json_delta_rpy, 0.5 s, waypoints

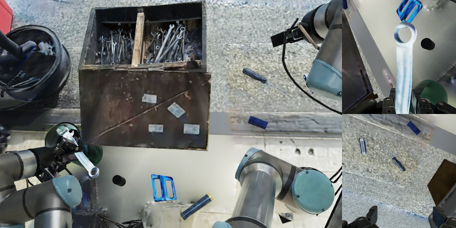R 375 -364 417, 48 1 -88, 0 100 1, 88. L 322 329 220, 24 -42 -87, -47 73 -49, 30. Camera 4 -7 1064, 38 1 -93, -28 -95 -13

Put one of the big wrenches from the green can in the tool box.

{"left": {"position": {"x": -0.3, "y": 1.1, "z": 2.6}, "rotation": {"roll": 0.0, "pitch": 0.2, "yaw": 0.0}, "grip": 0.00}}
